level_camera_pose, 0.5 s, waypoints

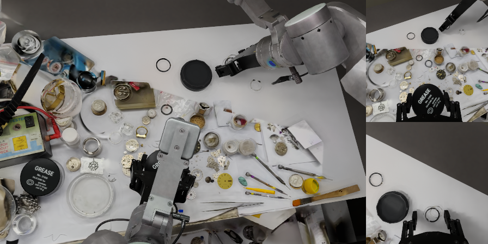R 182 678 322, -23 93 29, 80 1 60, 55. L 40 615 93, 16 77 62, 97 0 -25, 64. Camera 702, 11 96 27, 99 -12 0
R546670331477593529580501560055 L510654273516577562597500475064

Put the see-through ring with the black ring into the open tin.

R546673331477593530580500560055 L510654273516577562597500475023
